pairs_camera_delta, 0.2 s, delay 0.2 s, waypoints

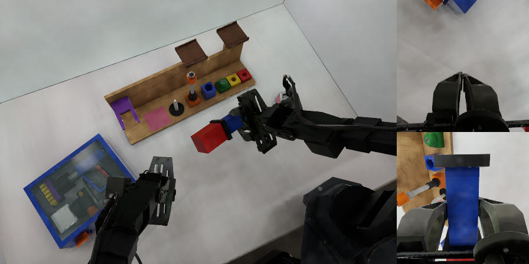R 100 -33 678, -39 -10 92, 40 88 26, 37. L -78 146 656, 6 18 98, 7 -98 17, 0. Camera 763, -1 -35 -94

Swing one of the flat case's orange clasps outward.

R: position x=-5 y=-32 z=-15 rotation rx=+5.4 ry=-4.1 rz=+3.7 grip=-37 | L: position x=-28 y=+7 z=-4 rotation rx=+0.3 ry=-0.7 rz=+6.4
